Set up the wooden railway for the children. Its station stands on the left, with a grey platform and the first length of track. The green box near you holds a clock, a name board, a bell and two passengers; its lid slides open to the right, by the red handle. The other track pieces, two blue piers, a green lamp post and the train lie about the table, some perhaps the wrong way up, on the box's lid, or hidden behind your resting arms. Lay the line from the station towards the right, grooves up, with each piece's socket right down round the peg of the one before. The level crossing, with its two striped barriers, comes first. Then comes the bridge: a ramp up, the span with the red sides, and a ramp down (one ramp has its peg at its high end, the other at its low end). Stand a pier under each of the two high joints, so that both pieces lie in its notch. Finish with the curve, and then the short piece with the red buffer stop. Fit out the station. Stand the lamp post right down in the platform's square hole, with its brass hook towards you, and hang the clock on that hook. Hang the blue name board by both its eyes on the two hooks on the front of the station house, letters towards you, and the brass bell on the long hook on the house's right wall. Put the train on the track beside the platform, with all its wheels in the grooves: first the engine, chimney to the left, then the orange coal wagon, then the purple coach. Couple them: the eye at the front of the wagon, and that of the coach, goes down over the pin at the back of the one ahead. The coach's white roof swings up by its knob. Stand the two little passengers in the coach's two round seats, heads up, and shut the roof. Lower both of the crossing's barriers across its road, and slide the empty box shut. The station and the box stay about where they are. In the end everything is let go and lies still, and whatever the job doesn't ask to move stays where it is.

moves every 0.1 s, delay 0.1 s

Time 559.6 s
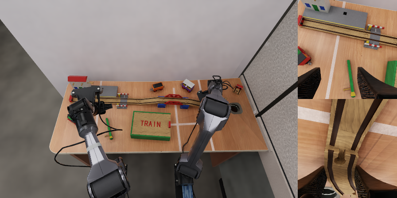C560 R599724372533594508477499597040 L441680341491589546598500521053

R500504500
R500507500
R500508499
R500506499
R500502499
hold
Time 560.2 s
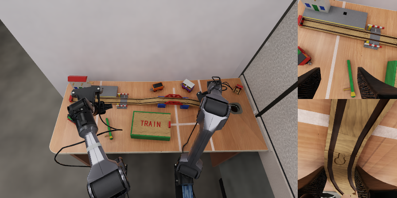C560 R599726372533594508477500597040 L441680341491589546598500521053

hold
hold
R500500500500500500514
R500500500500500500514
R500500500500500500509
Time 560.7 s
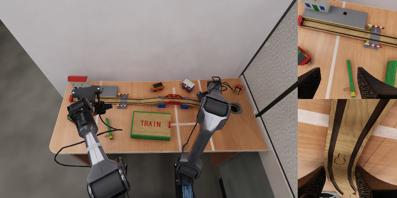C560 R599726372533594508477500597047 L441680341491589546598500521053

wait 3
R497491499
R493482498
R490473497
R488466496
